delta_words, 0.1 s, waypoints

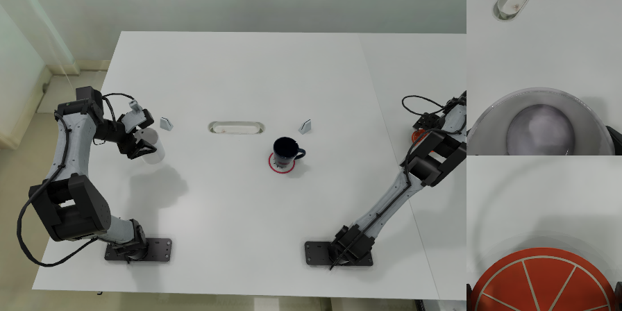R 726 849 568, 24 93 27, 72 1 -70, 93. L -265 700 459, 57 77 28, 47 -2 -88, 80. Camera 899, 0 87 50, 100 0 0

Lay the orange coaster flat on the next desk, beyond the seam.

R right 2 down 5 near 3 tipnear 1 cw 1 close 4 L right 1 tipaway 0 close 7
